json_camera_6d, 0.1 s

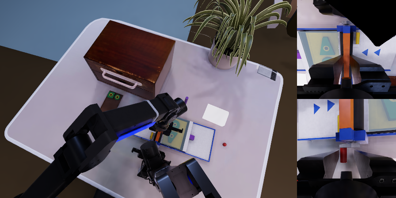R 4 227 741, -13 -12 98, 89 42 17, 31. L 52 135 710, 2 40 92, -94 -30 15, 13. Camera 803, -2 -39 -92
{"right": {"position": [0.004, 0.227, 0.741], "rotation": [0.430, -0.901, -0.056, 0.894, 0.416, 0.168], "gripper": 0.031}, "left": {"position": [0.052, 0.135, 0.710], "rotation": [-0.330, 0.870, -0.367, -0.944, -0.296, 0.147], "gripper": 0.013}}

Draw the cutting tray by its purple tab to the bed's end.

{"right": {"position": [0.005, 0.233, 0.718], "rotation": [0.436, -0.900, -0.026, 0.888, 0.425, 0.178], "gripper": 0.034}, "left": {"position": [0.038, 0.150, 0.727], "rotation": [-0.330, 0.850, -0.410, -0.944, -0.310, 0.116], "gripper": 0.000}}
